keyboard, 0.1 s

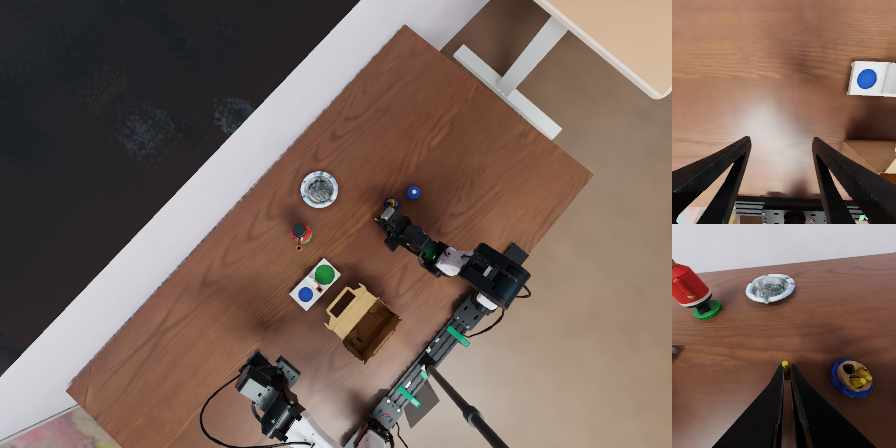R 122 1298 183, -68 51 52, 65 8 76, 9. L -170 1162 -236, -19 97 16, 67 1 74, 62. Camera 1345, -1 99 13, 100 1 0

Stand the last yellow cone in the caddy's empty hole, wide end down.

R> a1 f6 s1 x7 L> x1
